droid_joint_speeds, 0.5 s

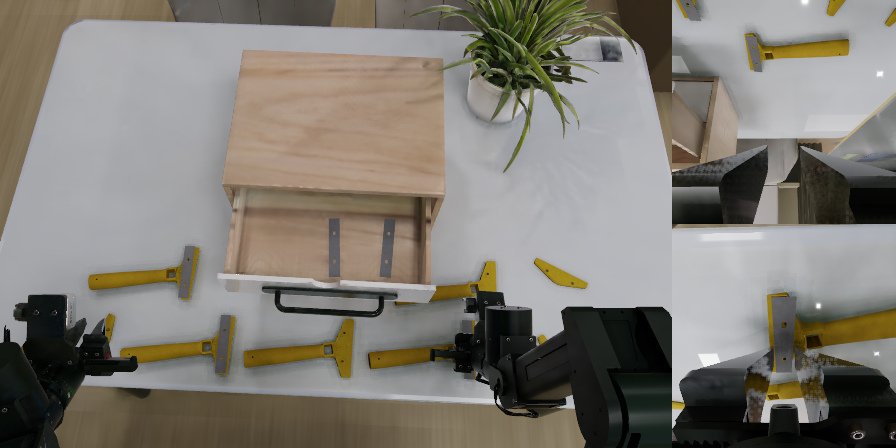R joints 1 127 38 23 -2 4, 329 -236 27, 36 7 -93, 4 99 9, 19. L joints 19 72 21 11 14 12, 312 318 235, 74 0 -67, 1 100 1, 24. Camera 154 -14 969, 39 1 -92, 1 -100 -1

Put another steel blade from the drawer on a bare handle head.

[0.00, -0.28, -0.04, -0.23, 0.00, 0.00, 0.72, 0.00, 0.00, 0.00, 0.00, 0.00, 0.00, 0.72]
